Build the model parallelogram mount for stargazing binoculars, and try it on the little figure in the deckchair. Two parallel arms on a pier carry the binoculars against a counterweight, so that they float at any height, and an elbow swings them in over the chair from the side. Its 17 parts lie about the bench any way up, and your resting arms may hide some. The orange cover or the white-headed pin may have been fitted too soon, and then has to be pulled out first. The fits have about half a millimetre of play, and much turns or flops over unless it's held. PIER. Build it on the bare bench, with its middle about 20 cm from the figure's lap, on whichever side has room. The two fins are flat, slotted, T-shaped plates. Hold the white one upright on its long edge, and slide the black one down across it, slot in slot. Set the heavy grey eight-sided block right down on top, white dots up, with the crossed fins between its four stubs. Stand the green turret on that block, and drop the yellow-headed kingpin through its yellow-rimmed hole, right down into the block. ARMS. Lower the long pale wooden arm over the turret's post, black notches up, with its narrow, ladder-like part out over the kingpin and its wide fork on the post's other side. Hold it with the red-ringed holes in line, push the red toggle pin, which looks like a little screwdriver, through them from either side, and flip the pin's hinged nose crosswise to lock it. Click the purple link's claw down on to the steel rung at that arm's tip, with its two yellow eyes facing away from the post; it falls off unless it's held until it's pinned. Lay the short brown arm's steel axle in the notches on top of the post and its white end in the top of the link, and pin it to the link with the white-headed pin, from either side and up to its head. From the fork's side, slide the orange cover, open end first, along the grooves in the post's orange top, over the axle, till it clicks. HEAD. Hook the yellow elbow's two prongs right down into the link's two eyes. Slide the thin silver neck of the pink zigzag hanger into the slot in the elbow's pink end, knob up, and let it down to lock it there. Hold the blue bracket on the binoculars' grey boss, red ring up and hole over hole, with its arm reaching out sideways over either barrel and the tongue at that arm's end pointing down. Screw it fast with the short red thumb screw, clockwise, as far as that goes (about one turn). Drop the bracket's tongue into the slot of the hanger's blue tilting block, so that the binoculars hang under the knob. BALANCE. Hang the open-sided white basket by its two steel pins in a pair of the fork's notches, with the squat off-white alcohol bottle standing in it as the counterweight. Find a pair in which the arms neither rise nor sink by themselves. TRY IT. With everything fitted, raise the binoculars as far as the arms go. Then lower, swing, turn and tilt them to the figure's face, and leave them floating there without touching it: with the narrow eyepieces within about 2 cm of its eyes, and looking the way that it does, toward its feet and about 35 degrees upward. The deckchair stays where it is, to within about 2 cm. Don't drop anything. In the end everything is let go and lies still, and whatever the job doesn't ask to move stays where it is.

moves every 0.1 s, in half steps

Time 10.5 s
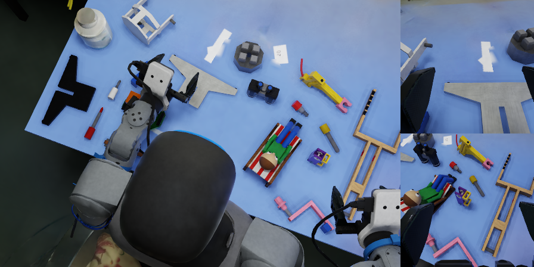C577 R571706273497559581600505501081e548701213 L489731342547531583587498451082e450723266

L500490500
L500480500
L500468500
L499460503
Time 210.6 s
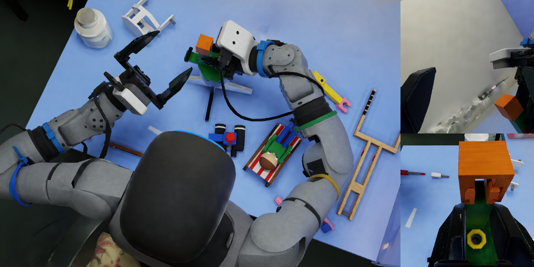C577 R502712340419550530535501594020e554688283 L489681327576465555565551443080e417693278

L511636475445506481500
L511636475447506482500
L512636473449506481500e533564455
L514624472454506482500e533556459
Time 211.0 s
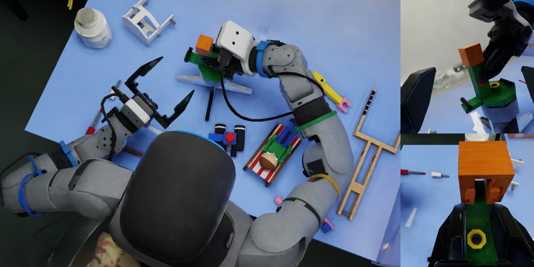C577 R502712339419550530535501594020e554688283 L489704325572475565569523432080e421703272

L514612472458508483500
L514590474466508486500
L511576477470506487500
L510552480478506491500
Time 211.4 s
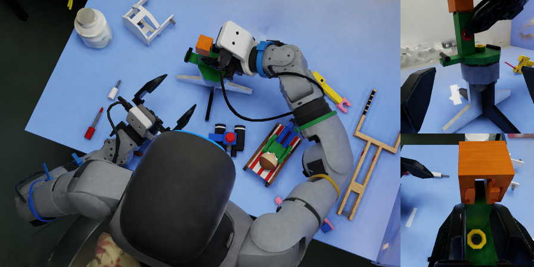C577 R502712339419550530535501594020e554688283 L490720323571483568570506428080e426709269

L511536482485506493500
L511516483492504494500
L511506483496504493500
L509500484498504494500
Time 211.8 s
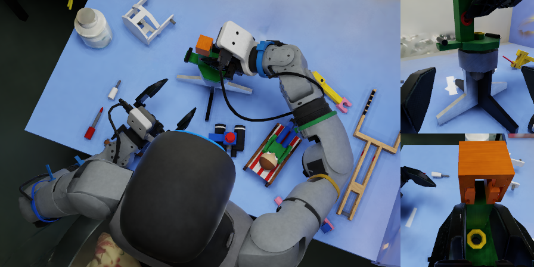C577 R502712339419550530535501594020e554688283 L490723323571485569570501428080e427710268

L510498486499504496500
L512498485
L512498485499504496500
L511496488
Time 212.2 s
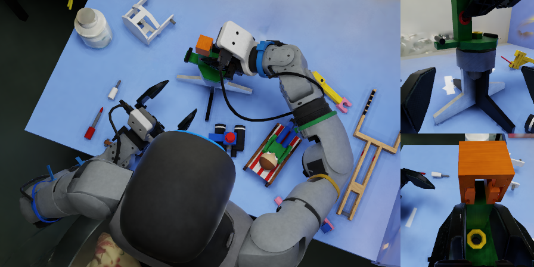C577 R502712339419550530535501594020e554688283 L491723322571485568569500428080e427710268

L508496491
L504498494
hold
hold
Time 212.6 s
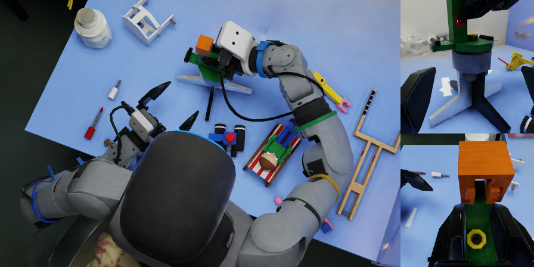C577 R502712339419550530535501594020e554689283 L491723321572484567568499427080e427711268

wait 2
R502502499
R502504499
R503506501
R501506502
R501504502
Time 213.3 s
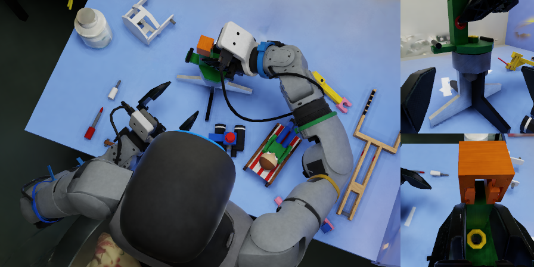C577 R502713340419550530535500594020e554689283 L491723321572484568568500427080e427711268

hold
hold
hold
R498502501500500500514
R500502500500500500512
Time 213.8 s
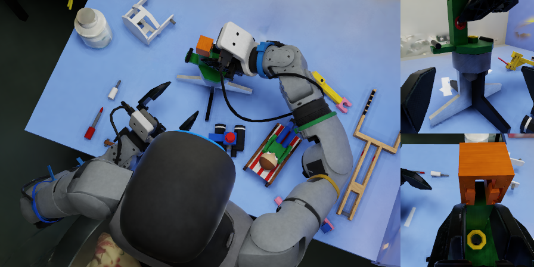C577 R502713340418549530534500594025e554689283 L491723321572484568568500427080e427711268

R500502500498500501510
R504506499
R504506499
R502504499
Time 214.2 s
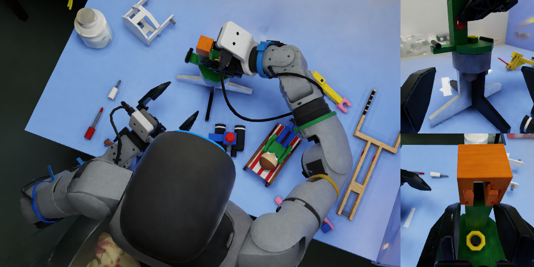C577 R502713340418549530535500594030e554689283 L491723321572484568568500427080e427711268

hold
hold
hold
hold
R507496496
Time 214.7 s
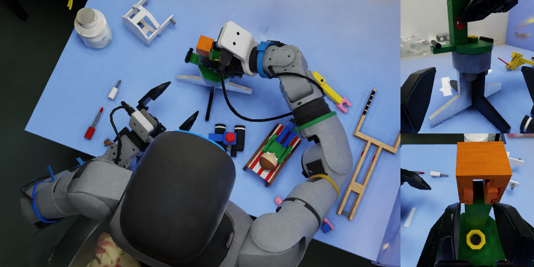C577 R502713340419550530535500594030e554689282 L491723321572484568568500427080e427711268

R516490492
R524486490
R526482489
R533486486497502499500
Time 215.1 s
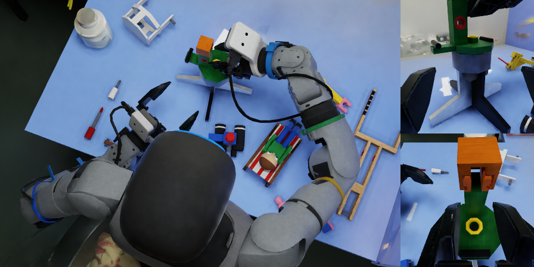C577 R507711338419550530535500594030e557687281 L491723321572484568568500427080e427711268

R538490483497504497500
R557506474488512489500
R569520468481518481500
R588536461474526473500
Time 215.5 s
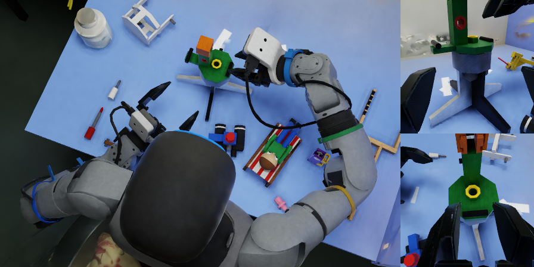C577 R518712334426559532542504590030e562685276 L491723321572484568568500427080e427711268

R597548456469530466500
R604556452464534464500
R605558449464534462500
R608560450463536460500
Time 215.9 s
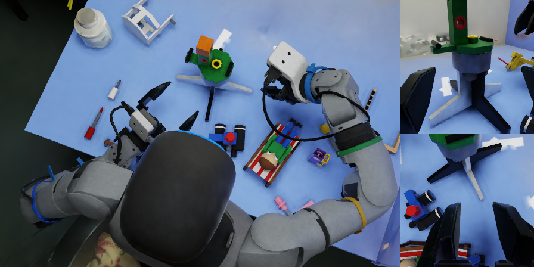C577 R536721326447580530561510579030e567680270 L491723321572484568568500427080e427711268

R612560449463536460500
R614558450464538457500
R619558451464538457500
R612554455467536459500
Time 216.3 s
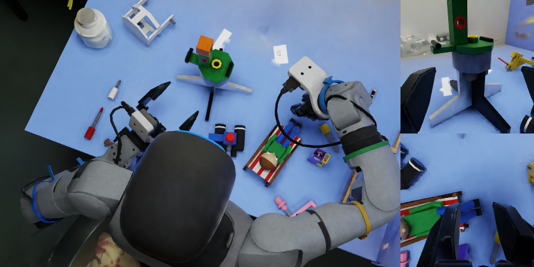C577 R553730317472594519577510563030e568678268 L491723321572484568568500427080e427711268

R608548457470532462500
R591540464476526468500
R576534470480522473500
R556524479487516479500
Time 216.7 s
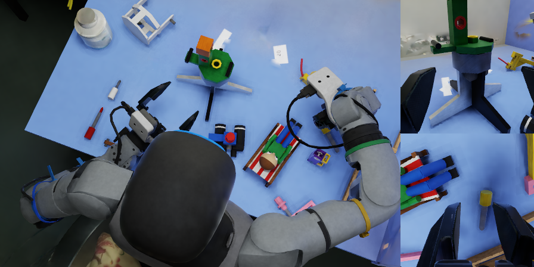C577 R566737311490599508586504551030e568678269 L491723321572484568568500427080e427711268

R545516483490512484500
R528508490495506491500
R520504495498504494500
R513502500
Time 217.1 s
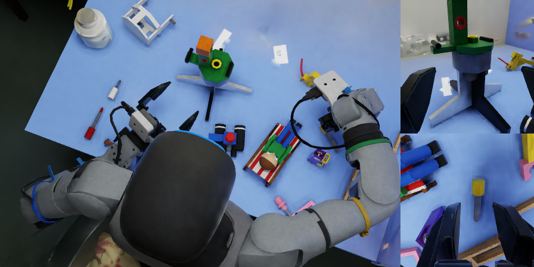C577 R569738310494600506588502547030e568678269 L491723321572484568568500427080e427711268

R511500501
R510500499
R510500499
R508500499
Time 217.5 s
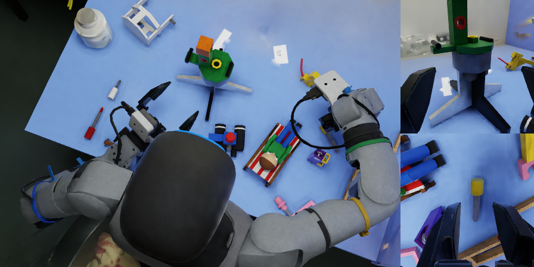C577 R570738310495600506588502547030e568678269 L491723321572484568568500427080e427711268

R506500500
R504500499
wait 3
R500510500
R500520500
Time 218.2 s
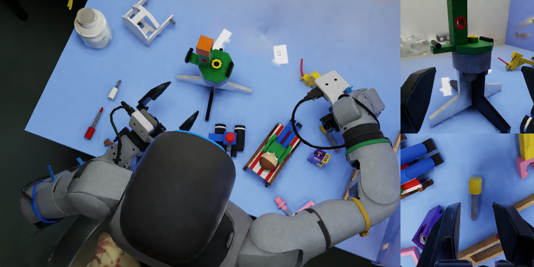C577 R571739310496600505588501547030e568679269 L491723321572484568568500427080e427711268

R499536503
R498544505
R498546507
R500542506
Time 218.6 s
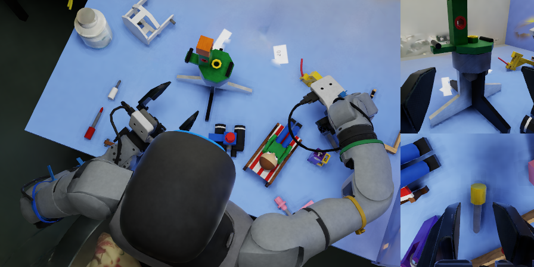C577 R570746310496600505588502547030e566683270 L491723321572484568568500427080e427711268

R500534506
R499530504
R499522503
R500518500
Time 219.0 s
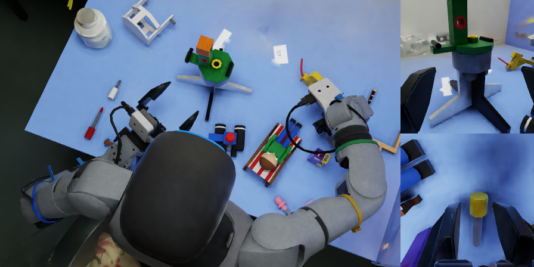C577 R570751310496600505588501547030e565686271 L491723321572484568568500427080e427711268

R500510500
R498506501
R498504501
R498504501
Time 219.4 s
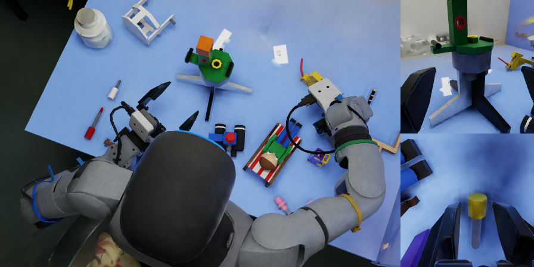C577 R570752310496600506588501547030e565686271 L491723321572484568568500427080e427711268

R498504501
R497502499
hold
hold
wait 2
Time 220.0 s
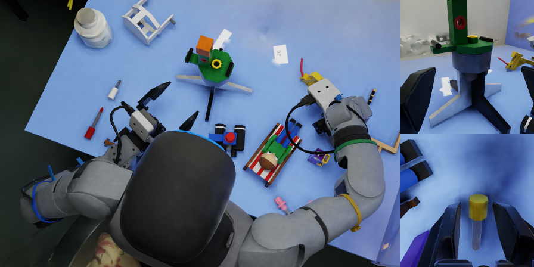C577 R570752310496600506588501547030e565687271 L491723321572484568568500427080e427711268

R500500500500502500469
R500500500500502500469
R498500501500502500482
R498500501500500500484
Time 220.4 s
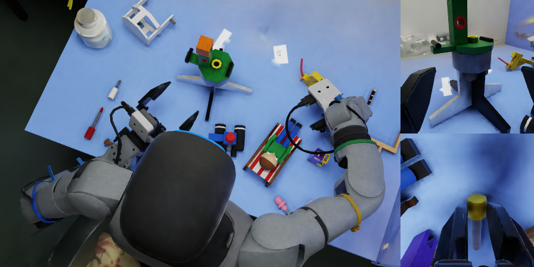C577 R571752310497600505589500547016e565687271 L491723321572484568568500427080e427711268

R498500501500500500484
R498500501501500502484
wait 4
R500490500 L495496510498498501500
R500478500 L492494520497496503500
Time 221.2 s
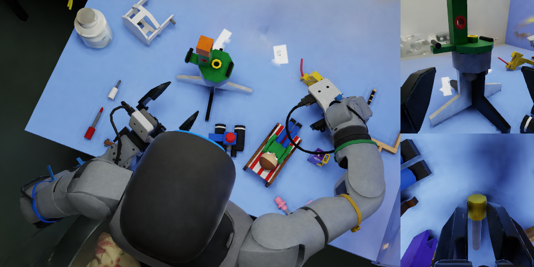C577 R571751310497600506588500547016e565686271 L491723322572485568568500427080e427710268

R500468500 L486488534493492504500
R499460503 L482484546493490504500
R484456508508498506490 L485484543495492504500
R468452513515496514490 L488488534496492501500
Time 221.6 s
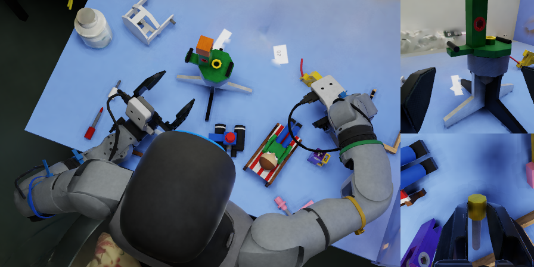C577 R570745311495600508588501547016e567683269 L489722327570490571571499430080e425708271

R441444525532492525490 L494490519
R424436532541488534490 L496492512
R408428540552486541490 L498494507
R399420550560484545490 L498494507
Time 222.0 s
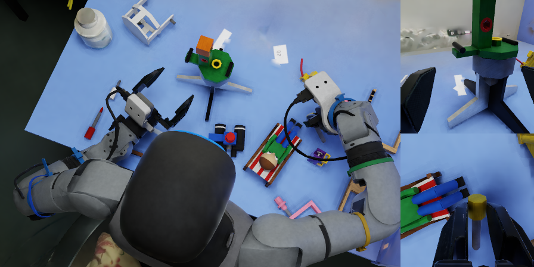C577 R558737314475593528585508552016e570682261 L488721329568491572573498431080e425708271

R397418550563484548490 L498494505
R399412551565482548490 L498494505
R403412550565484548490 L499496504
R404412548564484546490 L501496502
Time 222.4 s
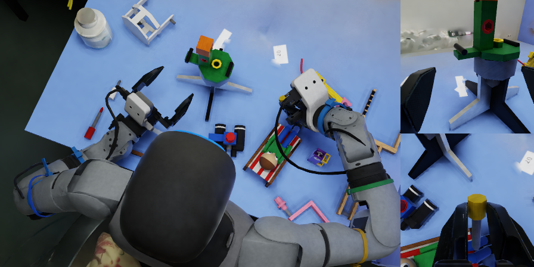C577 R541726321448568552577511562016e570687254 L488721329568490572573498431080e425708272

R404412546565484548490
R405412543565484548490
R412416539560486545490
R421422535555488538490
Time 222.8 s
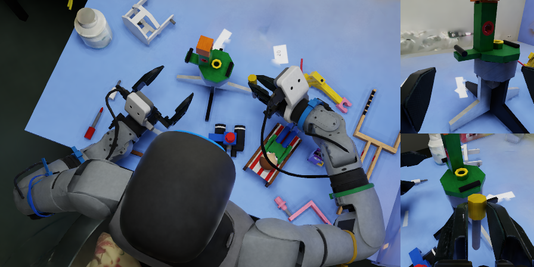C577 R524714328429529564568509572016e566697254 L488720329568490572573499431080e425708272

R438438528545492531490
R446448521539492527490
R462466513527494518490
R471474508519494512490
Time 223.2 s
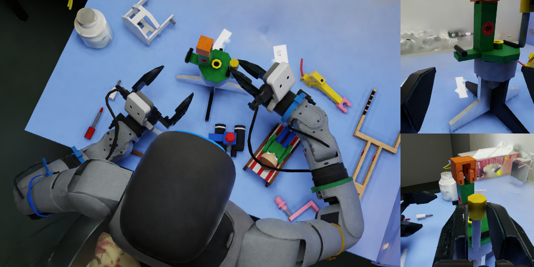C577 R516706332424505565565505576016e562703257 L488720329568490572573499431080e425708272

R484486501510496505490
R487488500505496502490
R490490497
R490492497
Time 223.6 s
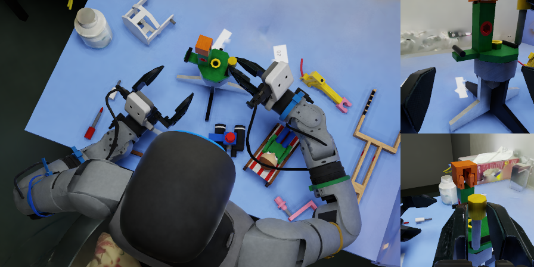C577 R515705333424503565565503576016e561704258 L488720329568490572573499431080e425708272

R492494496
R492494496
R492494496
R493494498
R495494498
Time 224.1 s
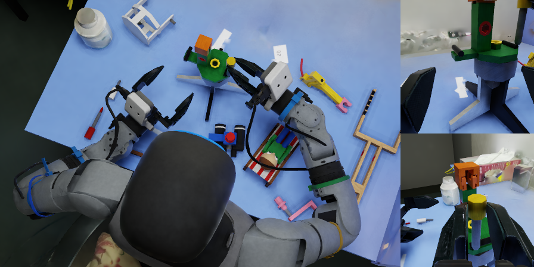C577 R514705333423502564564503577016e561704258 L488720329568490572573499431080e425708272

hold
hold
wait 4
R498498505500502500490
R491496510
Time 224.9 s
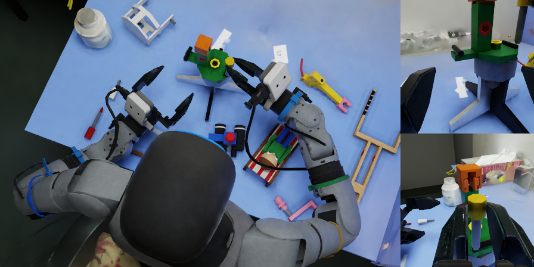C577 R514704333423502564564503577016e561704259 L488720329568490573573499431080e425708272

R482492517502504499490
R475490519502504499490
R475490519502506499490
R476492517
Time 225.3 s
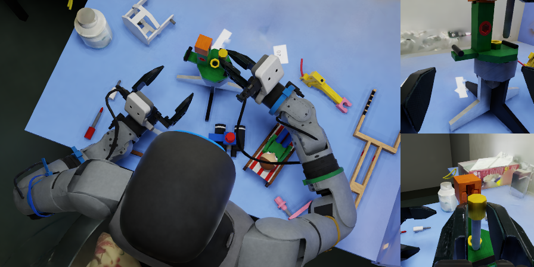C577 R510702336425501566566502575016e559704262 L488720329568490573573499431080e425708272

R479496513
R483498512500502500490
R490504508
R496508506
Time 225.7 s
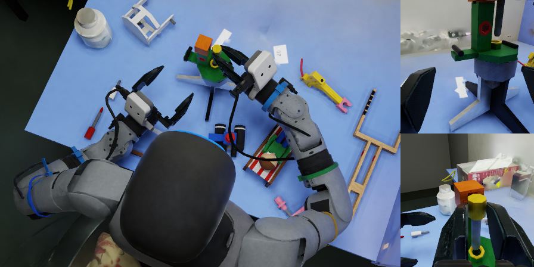C577 R508702338426500567567502574016e558704264 L488720329568490573573499431080e425708272

R497506503
R498504501
hold
hold
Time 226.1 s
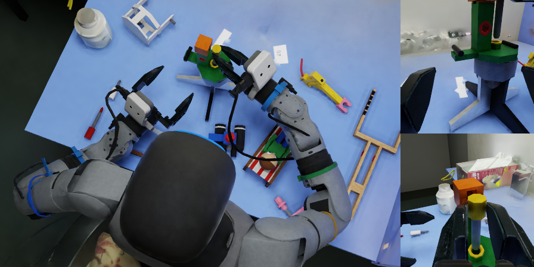C577 R508702338426501567567502574016e558705264 L488720329568490573573499431080e425708272

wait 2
R498504501
R499506503501502497490
R499508503
R500508500
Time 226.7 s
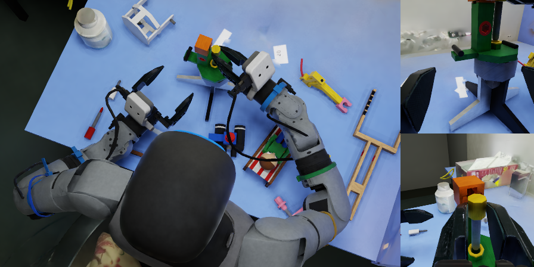C577 R507703338426501567567501574016e557705264 L488720329568490573573499431080e425708272

R500508500
R500508500
R500508500
R500508500
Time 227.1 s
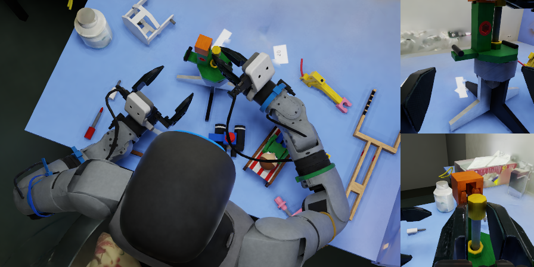C577 R508705338427501568568501573016e557706263 L488720329568490573573499431080e425708272

R500508500
R500510500
R500510500
R502510499
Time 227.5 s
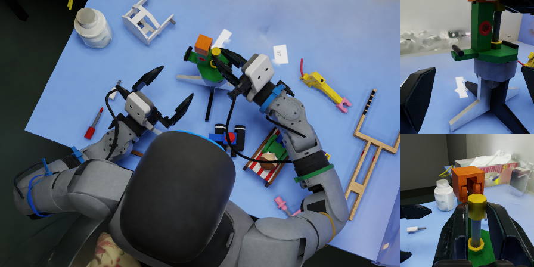C577 R507706338426501568568501574016e556706263 L488720329568490573573499431080e425708272

R502510499
R502510499
R502510499
R502510499
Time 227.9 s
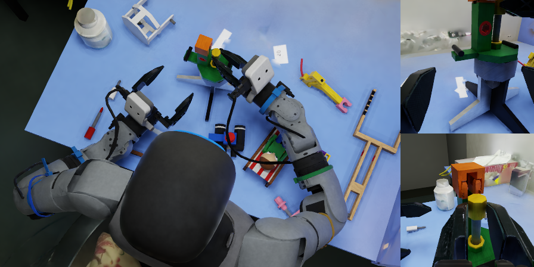C577 R508707338426500568568500574016e556707263 L488720329568490573573499431080e425708272

R502510499
R504512499
R504512499
R502512499
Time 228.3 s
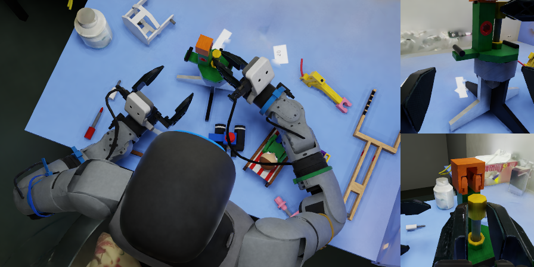C577 R508708338426500568568500574016e556707263 L488720329568490573573499431080e425708272

R502512499
R500512500
R500512500
R500512500
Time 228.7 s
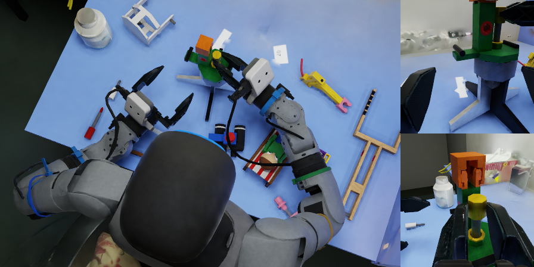C577 R508710338426500568568500574016e555707262 L488720329568490573573499431080e425708272

R500512500
R500514500
R500516500
R500520500
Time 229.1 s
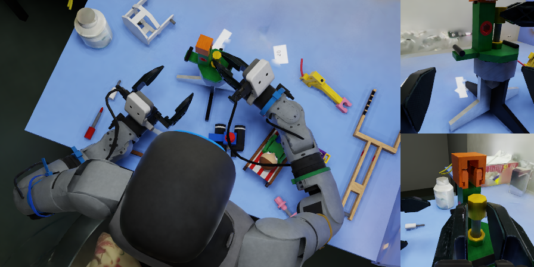C577 R508710338426498567567499574016e555708262 L488720329568490573573499431080e425708272

R500522500
R500524500
R500524500
R500522500
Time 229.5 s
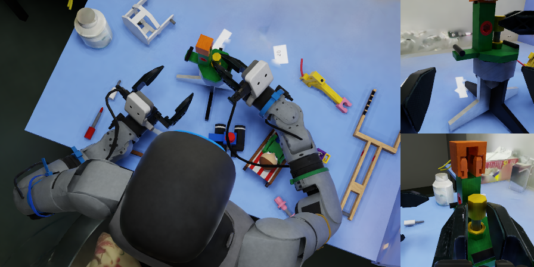C577 R508713338426500568568500574017e554708262 L488720329568490573573499431080e425708272

R500514500
R500510500
R499508498
R499508498
